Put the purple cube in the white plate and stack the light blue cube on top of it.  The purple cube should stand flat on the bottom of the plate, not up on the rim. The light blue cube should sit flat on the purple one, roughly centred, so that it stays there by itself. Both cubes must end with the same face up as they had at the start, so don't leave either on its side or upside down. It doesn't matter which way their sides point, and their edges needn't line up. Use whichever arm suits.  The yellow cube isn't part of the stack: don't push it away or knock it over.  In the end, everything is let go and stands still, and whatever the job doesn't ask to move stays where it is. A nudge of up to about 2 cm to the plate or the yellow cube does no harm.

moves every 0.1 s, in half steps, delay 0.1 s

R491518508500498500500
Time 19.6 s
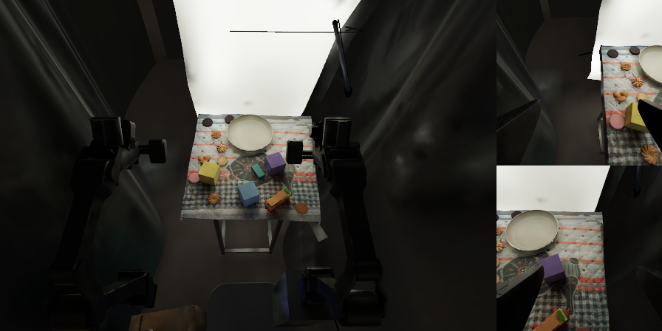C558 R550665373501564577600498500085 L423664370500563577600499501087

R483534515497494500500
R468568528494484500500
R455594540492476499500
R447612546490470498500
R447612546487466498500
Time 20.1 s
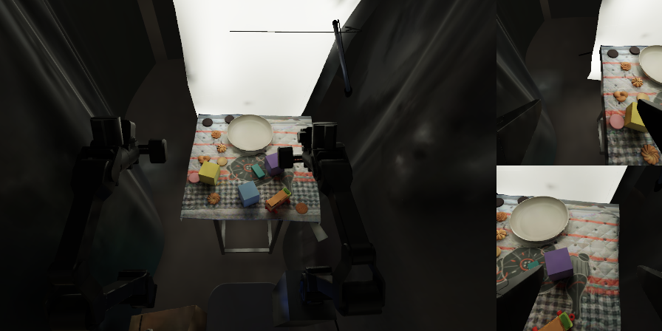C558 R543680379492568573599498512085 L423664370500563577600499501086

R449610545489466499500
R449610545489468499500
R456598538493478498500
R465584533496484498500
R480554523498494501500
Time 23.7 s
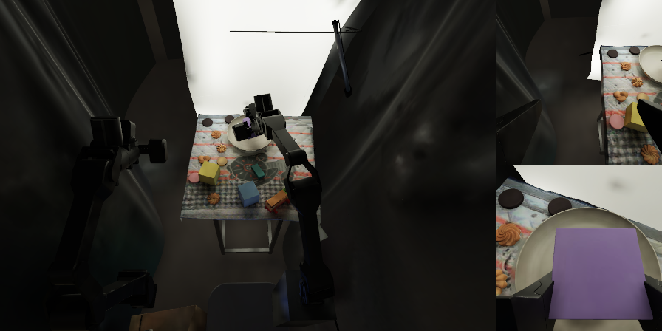C558 R504716434474575561591499541046 L423664370500563577600499501086

R492512515
R500502506
hold
hold
hold
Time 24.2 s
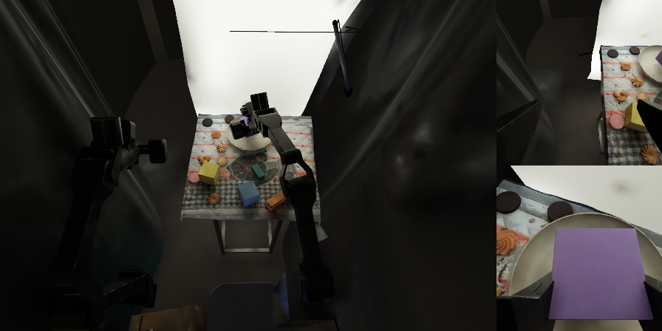C558 R502718437474575561591499541046 L423664370500563577600499501086

hold
R500510503
R501524504
R504534505
R504534502
R503528500
R501520502
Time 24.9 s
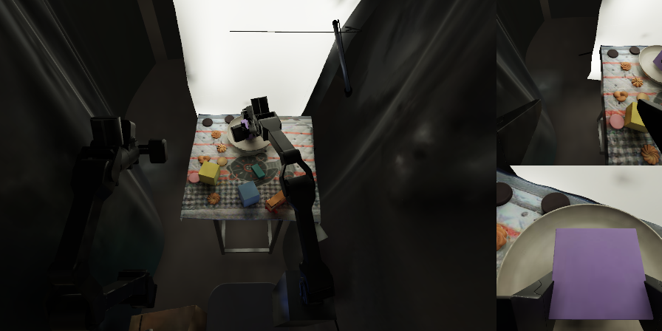C558 R503724438474575561591499540046 L423664370500563577600499501086

R498512501
R499510498
R499506498498500501540
R500504500498500501540
R500500500500500500536
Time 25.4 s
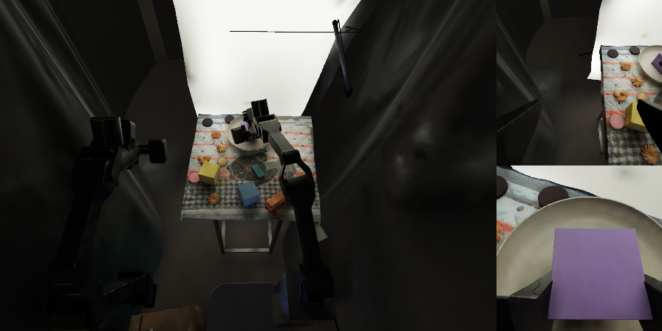C558 R503726438474575561591499541059 L423664370500563577600499501086

R502502499499500498515
hold
hold
hold
hold
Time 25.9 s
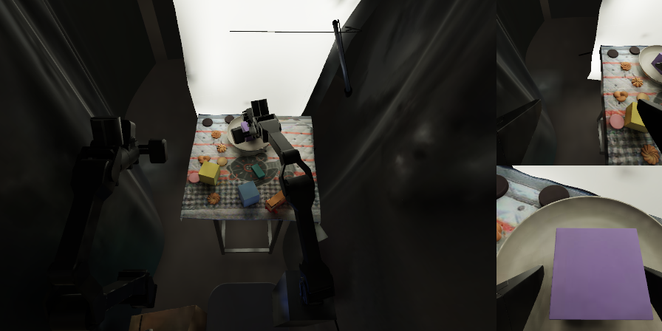C558 R503726438474575561591499541085 L423664370500563577600499501086

R502478496
R503454492
R505418482
R509394474
R508404440
R504426411503500500500
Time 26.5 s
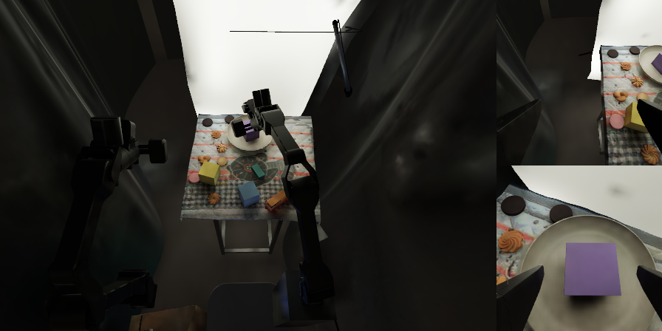C558 R504710433474575561591499541085 L423664370500563577600499501086

R502472384
R498498371503500503500
R499512365
R497516364504498502500
R497518364
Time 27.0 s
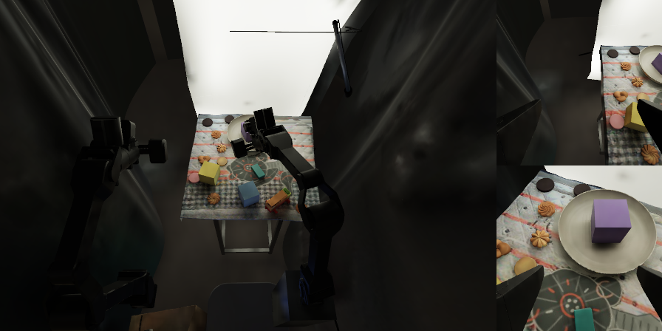C558 R505704403473573562591499541085 L423664370500563577600499501086

R499518365
R499518365503500500500
R497518367
R497528388503500503500
R496536410
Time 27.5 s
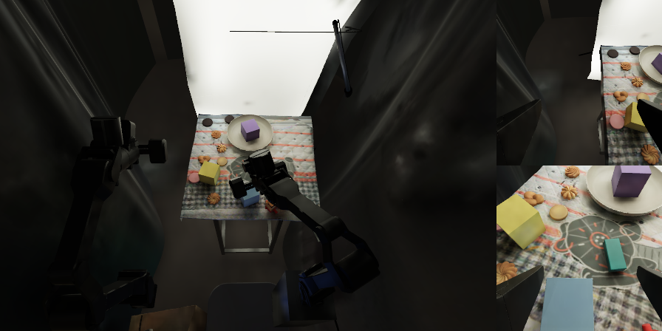C558 R504708370472571564591498542085 L423664370500563577600499501086

R496536450
R495530483
R500514500
R499506498
hold
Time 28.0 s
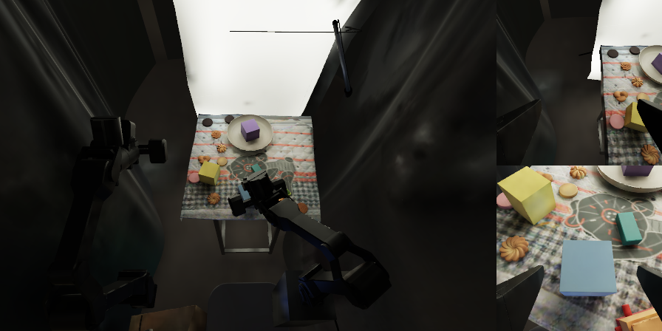C558 R504714361472570565591499541085 L423664370500563577600499501086

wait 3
R495510507
R493520514
R490532519
R487542519500502500500
R491538514
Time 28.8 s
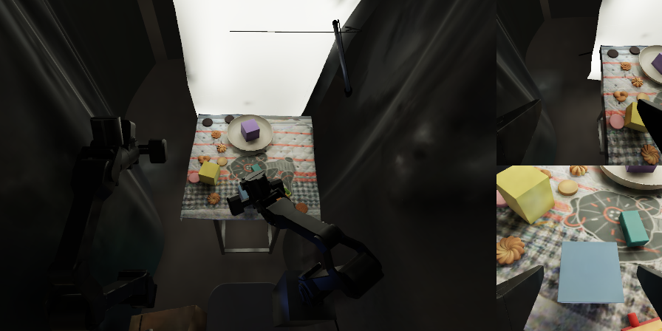C558 R502719364472571565591499541085 L423664370500563577600499501086

R495532507
R500522503
R501514502
R500508500500500500460
R497504500500500500460
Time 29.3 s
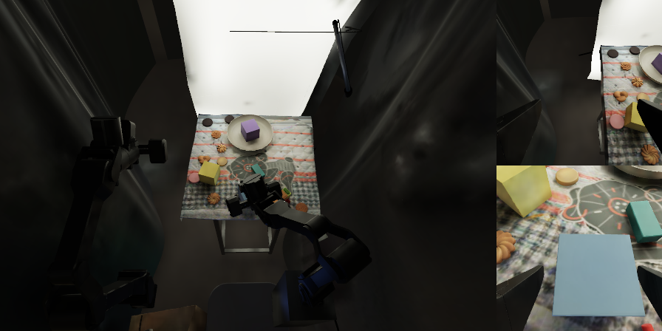C558 R501725365472571565591499541078 L423664370500563577600499501086

R500500500500500500460
R500500500500500500460
R500500500500500500460
R500500500500500500460
R500500500500500500460
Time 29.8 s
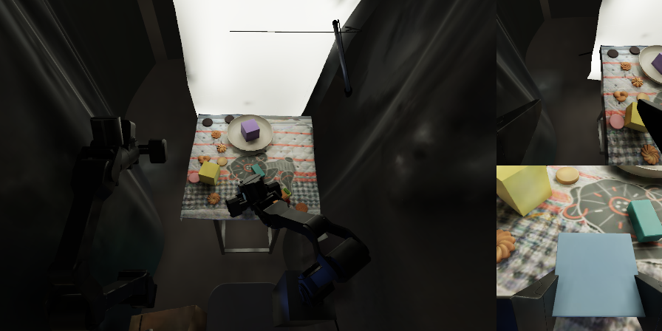C558 R501725365472571565591499541046 L423664370500563577600499501086

R500476500
R500452500
R500424518
R501412534
R503422580
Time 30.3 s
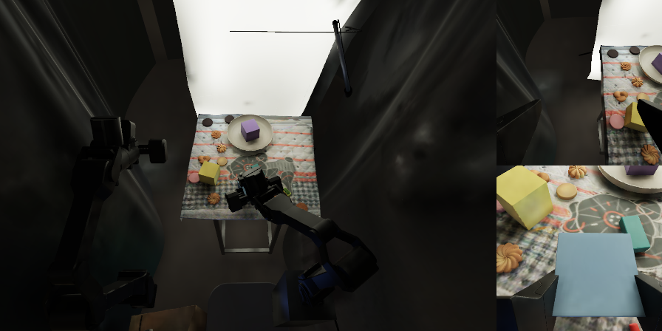C558 R501715367473571565592499540046 L423664370500563577600499501086

R504438614
R507456635
R505466636
R505476639
R507480641
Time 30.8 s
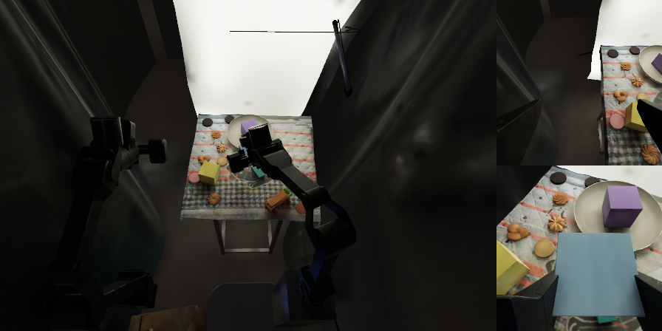C558 R502703397473571565592499540046 L423664370500563577600499501086

R505486639
R507490641
R505496624
R504500608
R504506571
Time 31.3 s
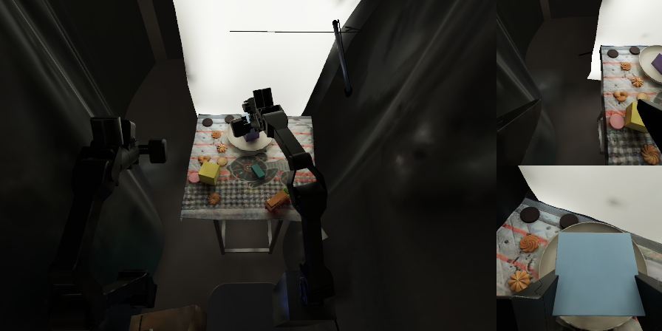C558 R503702431473571564592499540046 L423664370500563577600499501086

R502510541
R500506518
R500498506
hold
hold
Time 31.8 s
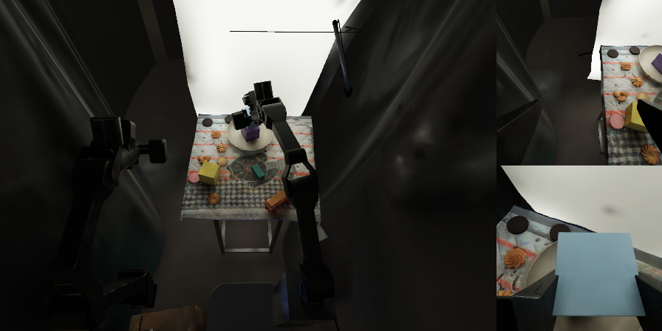C558 R504704438473572564592499540046 L423664370500563577600499501086

hold
R497510500
R497522500
R499526498
R500522500
R500516500
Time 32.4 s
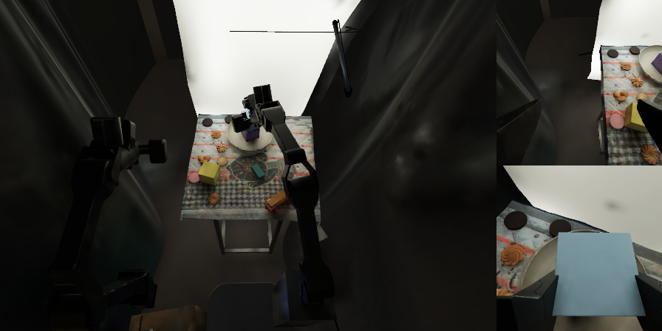C558 R503708438472572564592499540046 L423664370500563577600499501086

R500508500
R500506500
hold
hold
hold
R500500500500500500540
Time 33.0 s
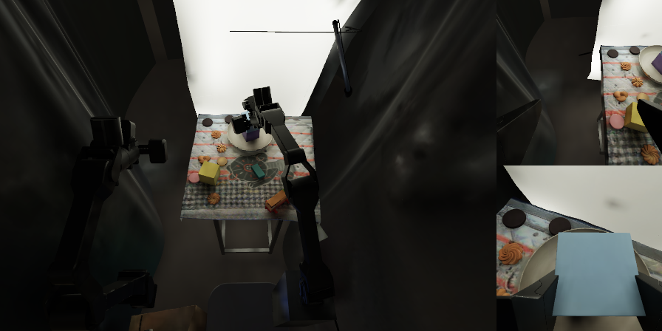C558 R503710438472572564592499540046 L423664370500563577600499501086

R500498500500500500540
R500498500500500500537
R500498500500500500516
R502488496
R503476492
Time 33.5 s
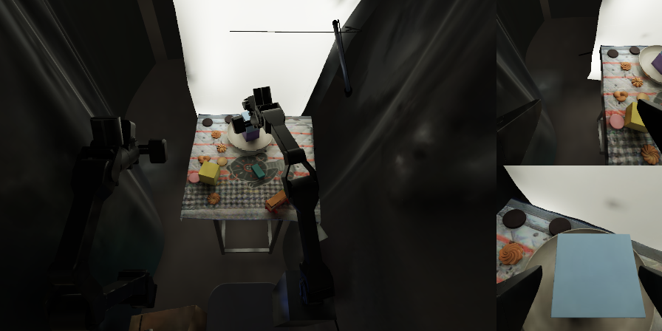C558 R503709438472572564592499540087 L423664370500563577600499501086

R508446482
R512424474
R515412468
R515408468
R511434477
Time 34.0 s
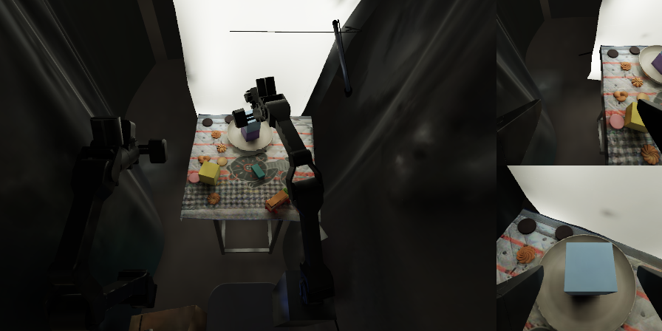C558 R505694432472572564592499540085 L423664370500563577600499501086

R508456485
R505482493
R500494497
hold
hold
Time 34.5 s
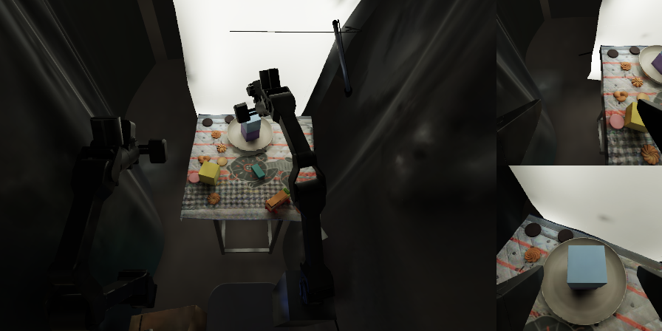C558 R507686430472572564592499540085 L423664370500563577600499501086

hold
hold
hold
hold
hold
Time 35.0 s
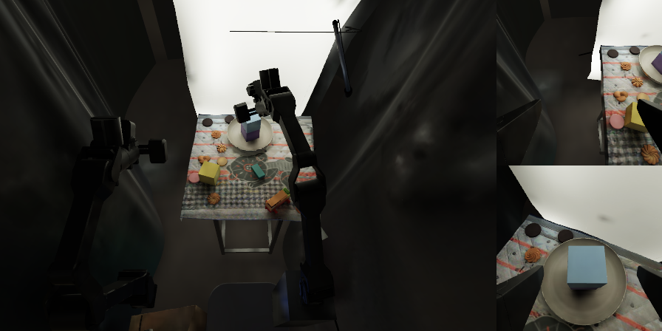C558 R507686430472571564592499540085 L423664370500563577600499501086

hold
hold
hold
hold
hold
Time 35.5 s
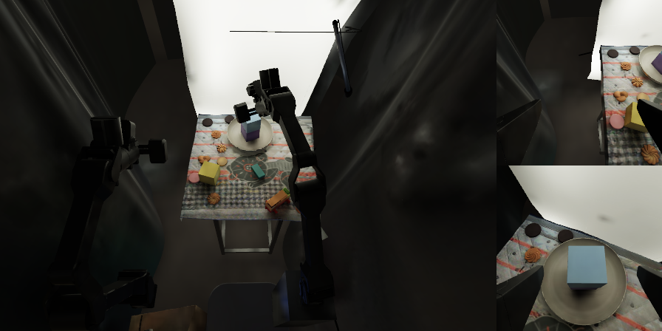C558 R507686430472571564592499540085 L423664370500563577600499501086

done
